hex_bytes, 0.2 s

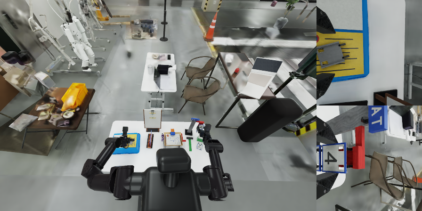R 476 1182 643, 10 56 82, 99 0 -12, 56. L -285 1265 535, 1 90 44, 100 -1 -1, 77. Camera 1420, 1 79 62, 100 -2 0

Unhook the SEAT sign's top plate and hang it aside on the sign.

82880283A8008008009588008008008008008003DE
